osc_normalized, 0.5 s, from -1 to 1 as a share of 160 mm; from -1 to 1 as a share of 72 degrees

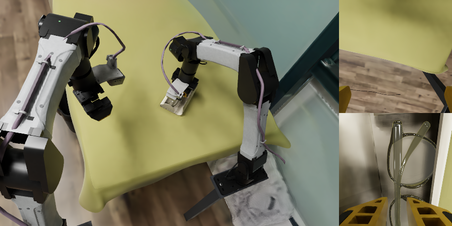R 385 -230 39, -1 0 -100, 78 63 -1, 18. L 297 129 222, 2 -15 -99, -96 -27 3, 93. Camera -106 176 780, 45 -36 -82, -37 -91 19

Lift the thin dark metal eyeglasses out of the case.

[-0.003, -0.001, -0.007, 0.002, 0.001, 0.000, 0.74, -0.001, 0.001, -0.002, 0.000, 0.000, 0.000, -1.00]
